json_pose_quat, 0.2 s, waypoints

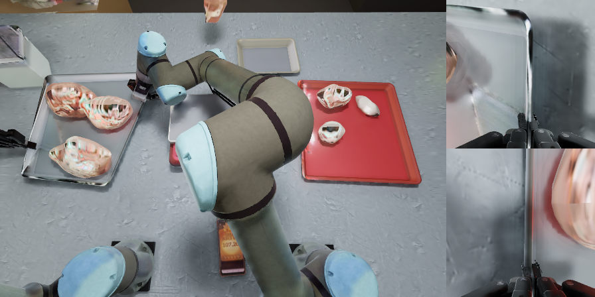R 591 317 53, 7 41 -91, 17 89 42, 4. L 381 694 61, 5 -43 -90, -12 89 -44, 5. Camera 80 -11 767, 39 1 -92, 1 -100 -1
{"right": {"position": [0.591, 0.317, 0.053], "rotation": [0.016, 0.093, 0.972, 0.215], "gripper": 0.004}, "left": {"position": [0.381, 0.694, 0.061], "rotation": [0.010, -0.065, 0.972, -0.224], "gripper": 0.005}}

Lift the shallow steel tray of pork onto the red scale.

{"right": {"position": [0.593, 0.317, 0.065], "rotation": [0.022, 0.091, 0.971, 0.220], "gripper": 0.000}, "left": {"position": [0.381, 0.692, 0.068], "rotation": [0.014, -0.064, 0.973, -0.223], "gripper": 0.000}}
